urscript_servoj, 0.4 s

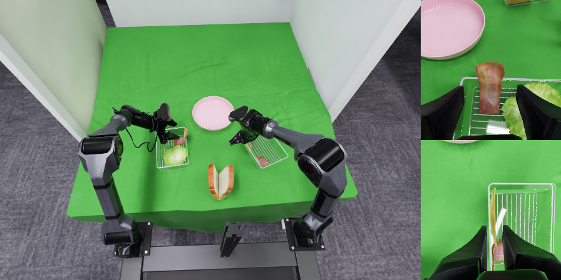R joints 33 106 -71 -21 50 22, 358 -145 111, 30 -9 -95, 36 -91 20, 18. L joints 2 121 -80 -55 60 114, 422 153 100, 13 -71 -69, -99 -15 -3, 62. Camera -140 28 933, 52 -2 -86, -5 -100 -1
servoj([0.5812, 1.8484, -1.2437, -0.3694, 0.8705, 0.3791]) # right
rq_move(208) # right
servoj([0.0369, 2.1137, -1.3923, -0.9584, 1.0449, 1.9889]) # left
rq_move(97) # left

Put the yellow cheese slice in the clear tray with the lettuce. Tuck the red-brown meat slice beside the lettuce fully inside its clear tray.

servoj([0.5758, 1.8620, -1.2365, -0.3751, 0.8516, 0.3867]) # right
rq_move(189) # right
servoj([0.0181, 2.1206, -1.3905, -0.9712, 1.0251, 1.9920]) # left
rq_move(95) # left
